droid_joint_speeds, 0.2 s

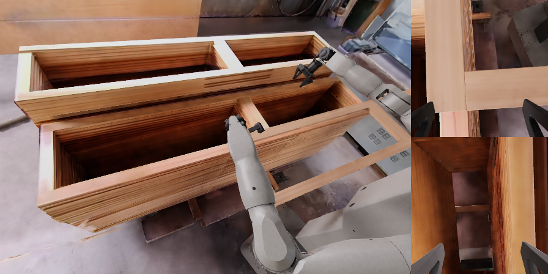R joints -66 -46 57 50 1 -17 84, 757 -442 1020, 11 33 -94, 94 -34 -1, 76. L joints 55 47 -56 -82 7 7 89, 620 202 1004, -18 -49 -85, -94 35 -1, 89. Torso joints -275. Base. Camera 422 775 1775, 35 -46 -82, -61 -77 17

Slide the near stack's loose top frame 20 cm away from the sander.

[0.00, 0.00, 0.00, 0.00, 0.00, 0.00, 0.00, 0.16, 0.00, 0.00, 0.00, 0.00, 0.00, 0.00, 0.00, 0.01, 0.000, 0.047, 0.009, 0.04]
